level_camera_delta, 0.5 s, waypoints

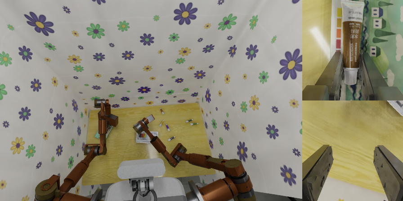R -75 1157 376, -12 96 26, -85 4 -53, 32. L -368 1217 364, -16 91 -38, -93 -1 37, 11. Camera 1255, -1 89 45, 100 1 0

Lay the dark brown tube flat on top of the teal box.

R500500500500500500499 L500505498499500500514
